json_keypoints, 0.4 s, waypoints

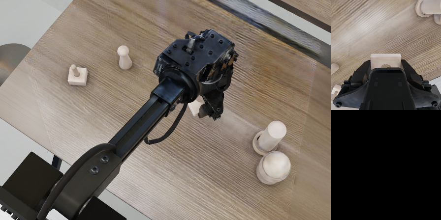R 290 -15 119, -1 0 -100, -56 -83 1, 44. Camera 59 -96 748, 28 17 -95, 53 -85 0
{"arm": {"points": [291.2, -15.0, 239.5, 307.6, 11.3, 119.2, 272.0, -41.8, 119.7]}}

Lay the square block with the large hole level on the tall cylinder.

{"arm": {"points": [305.1, -95.6, 247.2, 309.2, -86.3, 127.2, 299.0, -103.5, 127.2]}}
